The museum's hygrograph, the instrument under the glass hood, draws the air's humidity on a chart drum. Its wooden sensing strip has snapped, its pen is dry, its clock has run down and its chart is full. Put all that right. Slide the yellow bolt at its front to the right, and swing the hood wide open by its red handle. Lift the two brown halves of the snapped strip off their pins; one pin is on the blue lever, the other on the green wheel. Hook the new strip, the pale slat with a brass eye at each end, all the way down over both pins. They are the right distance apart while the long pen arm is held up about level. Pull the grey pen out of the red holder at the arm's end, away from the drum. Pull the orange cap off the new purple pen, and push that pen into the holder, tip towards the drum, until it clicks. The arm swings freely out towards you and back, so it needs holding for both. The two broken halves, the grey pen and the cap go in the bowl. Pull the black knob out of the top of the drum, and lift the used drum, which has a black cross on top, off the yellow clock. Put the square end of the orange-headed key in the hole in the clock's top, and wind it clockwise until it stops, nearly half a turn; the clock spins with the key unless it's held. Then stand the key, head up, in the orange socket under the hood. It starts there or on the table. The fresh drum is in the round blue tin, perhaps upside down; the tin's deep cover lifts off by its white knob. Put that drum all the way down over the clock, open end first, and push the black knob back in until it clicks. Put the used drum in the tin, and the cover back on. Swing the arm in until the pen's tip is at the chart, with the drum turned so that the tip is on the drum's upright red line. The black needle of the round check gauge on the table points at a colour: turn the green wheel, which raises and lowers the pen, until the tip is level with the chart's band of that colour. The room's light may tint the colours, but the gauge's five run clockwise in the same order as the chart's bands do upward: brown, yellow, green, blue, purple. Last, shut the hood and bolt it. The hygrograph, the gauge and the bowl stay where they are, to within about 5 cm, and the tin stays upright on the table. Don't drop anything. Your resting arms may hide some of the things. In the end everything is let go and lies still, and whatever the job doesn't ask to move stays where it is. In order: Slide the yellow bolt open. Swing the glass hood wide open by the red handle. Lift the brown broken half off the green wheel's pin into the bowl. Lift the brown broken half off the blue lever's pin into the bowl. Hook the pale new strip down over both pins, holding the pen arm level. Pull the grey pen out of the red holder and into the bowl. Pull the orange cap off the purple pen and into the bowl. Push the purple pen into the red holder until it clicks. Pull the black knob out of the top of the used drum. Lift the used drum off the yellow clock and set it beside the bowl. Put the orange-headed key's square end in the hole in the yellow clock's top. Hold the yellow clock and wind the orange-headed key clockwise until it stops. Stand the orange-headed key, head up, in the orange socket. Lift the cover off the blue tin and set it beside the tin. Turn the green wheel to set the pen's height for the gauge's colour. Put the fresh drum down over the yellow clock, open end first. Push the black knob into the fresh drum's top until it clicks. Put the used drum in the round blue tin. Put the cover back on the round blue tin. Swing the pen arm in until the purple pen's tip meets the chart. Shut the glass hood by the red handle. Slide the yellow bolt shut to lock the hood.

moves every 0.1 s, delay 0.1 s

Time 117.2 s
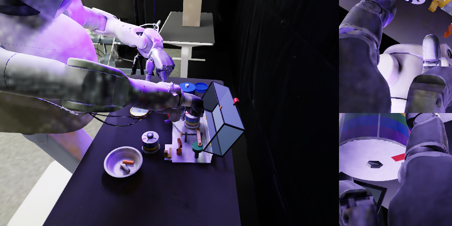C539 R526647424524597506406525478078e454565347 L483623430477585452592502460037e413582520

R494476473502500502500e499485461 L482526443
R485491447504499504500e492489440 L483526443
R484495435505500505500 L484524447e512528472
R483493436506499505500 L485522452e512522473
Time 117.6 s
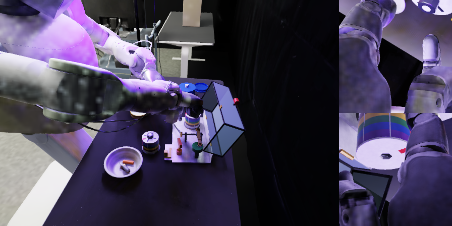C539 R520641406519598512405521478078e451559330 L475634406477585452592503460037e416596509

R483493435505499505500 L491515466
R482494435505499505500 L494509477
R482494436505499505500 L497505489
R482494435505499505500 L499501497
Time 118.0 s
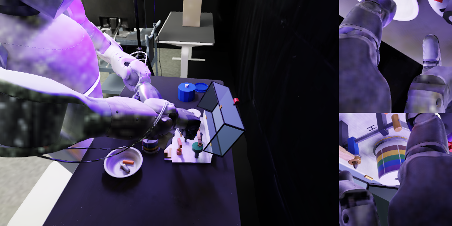C539 R512638378510597520404515477078e440553307 L472639395477585452592502460037e419602502

R483494441505499505500
R484495446505499505500
R488496461503499503500
R493497473502500502500
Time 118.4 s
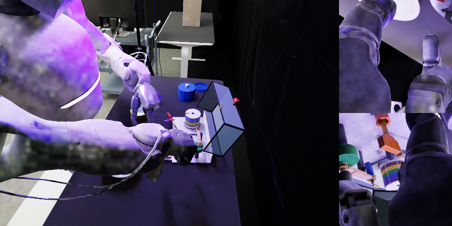C539 R506636356503596527403510476078e429551295 L472639395477585452592502460037e419602502

R496499487
R499500496
hold
hold
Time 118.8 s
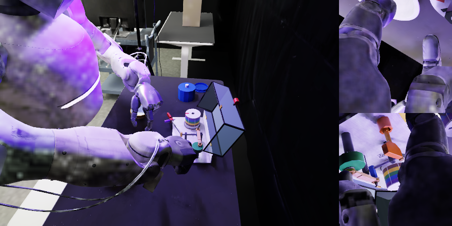C539 R505636352502596528403509476078e426551292 L472639395477585452592502460037e420603500

L512505497
L524511493
L520515493500501501500
L513518495
L507512497
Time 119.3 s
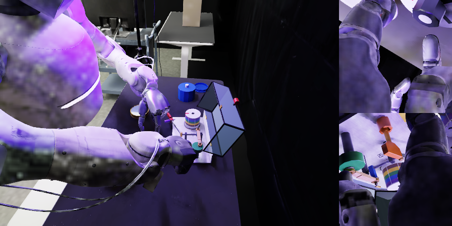C539 R505636352502596528403509476078e426551292 L480646393476585452592503460037e423604497

L501506499
L500503500
hold
hold
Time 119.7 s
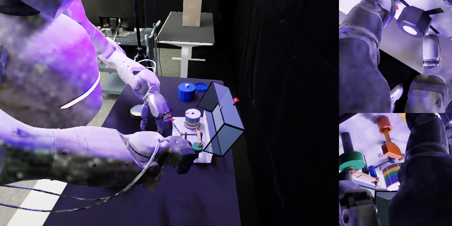C539 R505636352502596528403509476078e426551292 L481648393476585452592503460037e424605495

hold
L500499500500500500471
L500499500500500500471
L500500500500500500491
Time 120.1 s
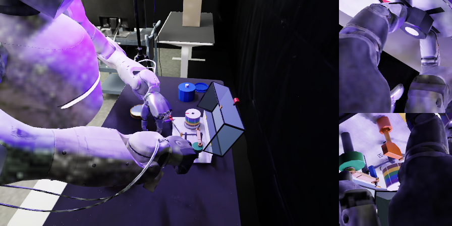C539 R505636352502596528403509476078e426551292 L481648393476584452592503460020e424605495

L500500500500500500492
L500500500500500500492
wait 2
L500491500
L500481500
L500478500
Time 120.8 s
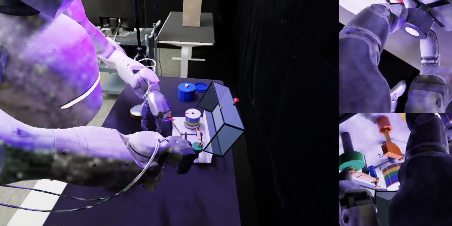C539 R505636352502596528403509476078e426551292 L481644393476584452591503460020e424604496

L500479500
L518487514500494500490
L535494527500488500490
L546496535500484500490
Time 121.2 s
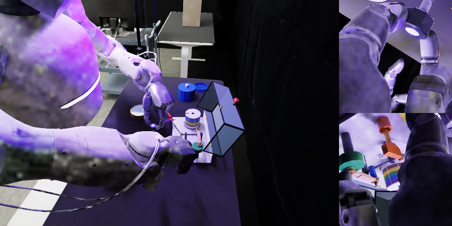C539 R505636352502596528403509476078e426551292 L488637399480584450595503468020e425602498

L553496539500483500490e507488510
L555495541500482500490e510488508
L555494542501482499490
L551495538501483500490
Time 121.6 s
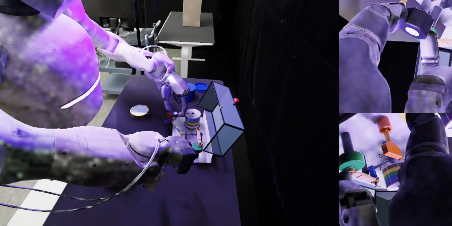C539 R505636352502596528403509476078e426551292 L512635416494585447600503494020e428599500

L547496535500484500490
L530504521499490500490
L515512510499495500490
L505508504
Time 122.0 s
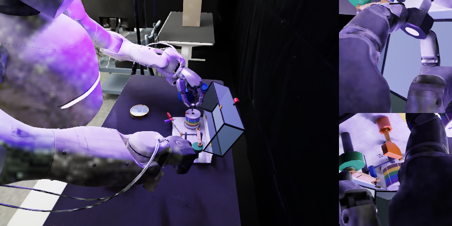C539 R505636352502596528403509476078e426551292 L525637427503584446599503511020e430598499

Le502497502
hold
hold
hold
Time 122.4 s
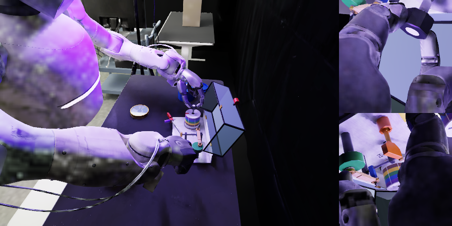C539 R505636352502596528403509476078e426551292 L525638427503584446599503511020e430598499

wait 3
L500503500500500499490
L500505500500500498490
L499509500
L500511500
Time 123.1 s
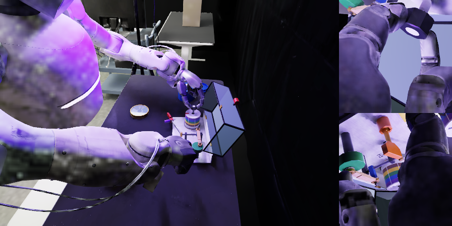C539 R505636352502596528403509476078e426551292 L526640427505584446599501511020e430598499

L500507499
hold
hold
hold
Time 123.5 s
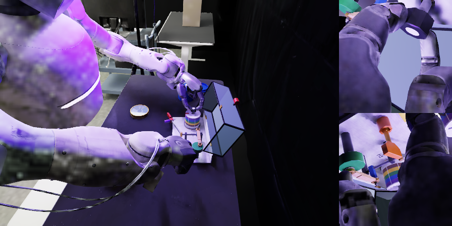C539 R505636352502596528403509476078e426551292 L526641427505584446599502511020e430599499

L500502500
L500503500
L500500500
hold
hold
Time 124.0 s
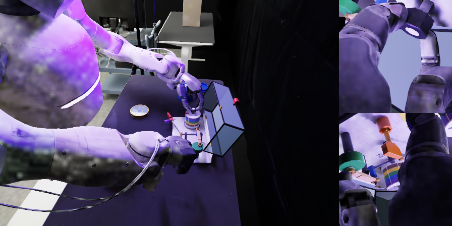C539 R505636352502596528403509476078e426551292 L526642427505584446599501511020e430599499

hold
hold
L500502500
L500503500
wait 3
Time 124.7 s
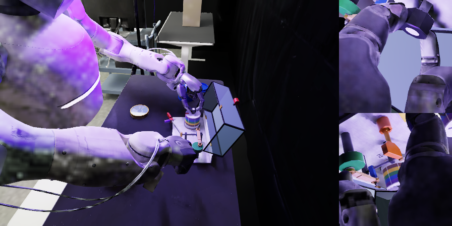C539 R505636352502596528403509476078e426551292 L525642427505584446599501511020e430599498

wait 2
L499500499
L499501499
L500502500
L500503500
L500503499
L500503499
L499503500
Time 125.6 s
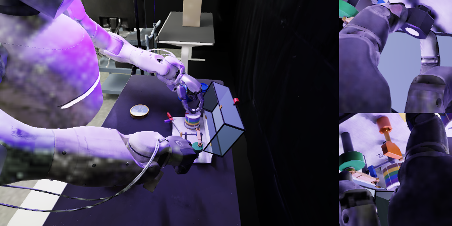C539 R505636352502596528403509476078e426551292 L526644427505584446599502511020e430599498

L499503500
L500502500
L500502499
L499503499
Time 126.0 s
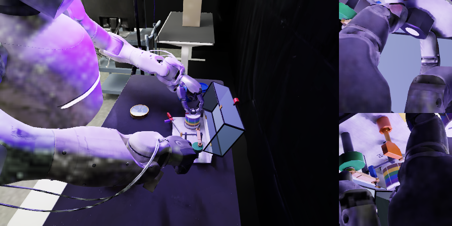C539 R505636352502596528403509476078e426551292 L526645427505584446599502511020e430600498

L499503500
L500500500
hold
L499500501
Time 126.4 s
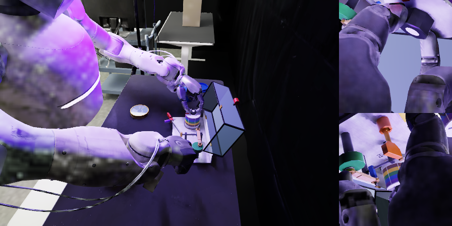C539 R505636352502596528403509476078e426551292 L525645427505584446599501511020e430600498

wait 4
L500499500500500500540
L500497500500500500540
L500487500500500500540
L500478500500500500535
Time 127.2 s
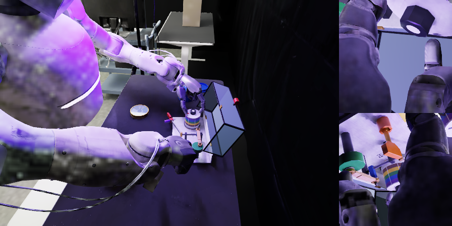C539 R505636352502596528403509476078e426551292 L525642427505584446599502511064e429599499

L478489490502504498523
L455503479505509497508
L444508475507511497500
L442507473507512496500
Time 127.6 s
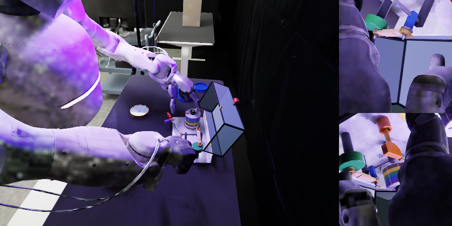C539 R505636352502596528403509476078e426551292 L509641419502587452600498500086e425598503

L443509468507513495500e493495509
L445510465508514495500e500498502
L454509463509515495500
L461509460509516495500
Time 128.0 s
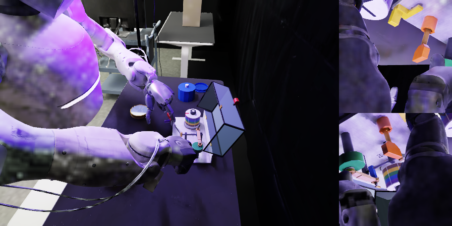C539 R505636352502596528403509476078e426551292 L486645404499593463597492478086e423599504

L473506468506512496500
L483503478504508497500
L492501490502504498500
L498500497
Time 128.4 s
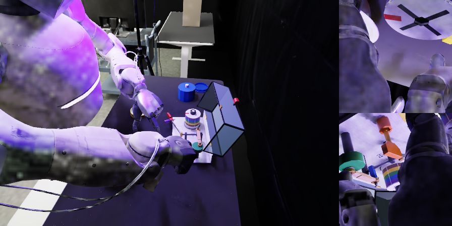C539 R505636352502596528403509476078e426551292 L478647395499595470593490465086e426601499

hold
hold
L507499502
L513500504
L509510503
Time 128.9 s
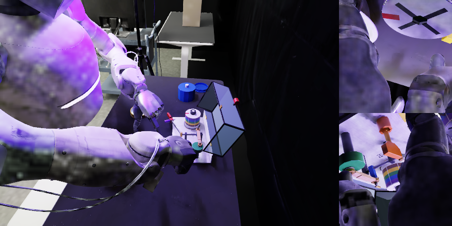C539 R505636352502596528403509476078e426551292 L481647396499595470593490465086e426602498

L502519500
L499516499
L499510499e506497500
L500505499e506495501
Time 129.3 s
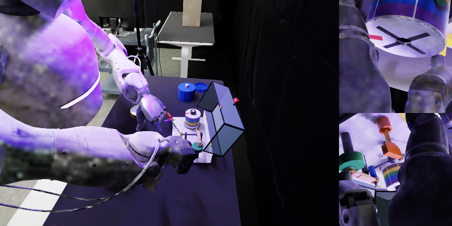C539 R505636352502596528403509476078e426551292 L481654396499595470593490464086e427602498

hold
hold
hold
L500500500500500500463
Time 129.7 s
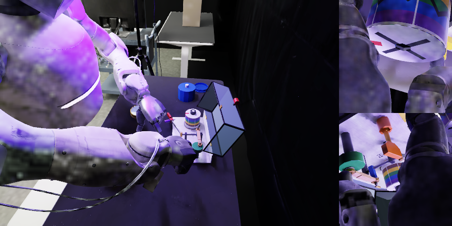C539 R505636352502596528403509476078e426551292 L481654396499595470593489465086e428601498

L500500500500500500463
L500500500500500500487
L500500500500500500488
L500500500500500500488
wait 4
L499487500
L498474500
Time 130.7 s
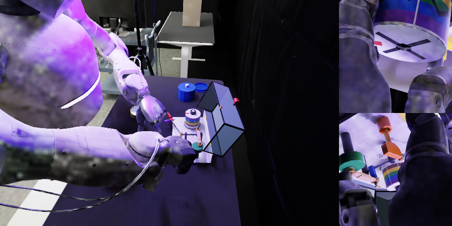C539 R505636352502596528403509476078e426551292 L481652396499595470593490464065e428600499

L513467511501498500490
L528464521502497500490
L536462529502495499490
L537462532502495499490
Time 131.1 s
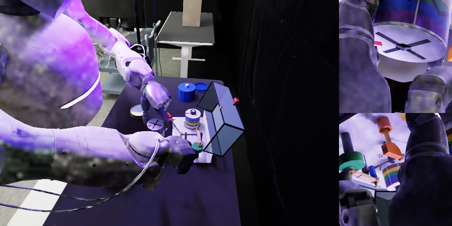C539 R505636352502596528403509476078e426551292 L491637404501596472595490469065e430594503

L537470540502494500490
L536478547502492500490
L534487552503491499490
L532494555503492499490e496476519
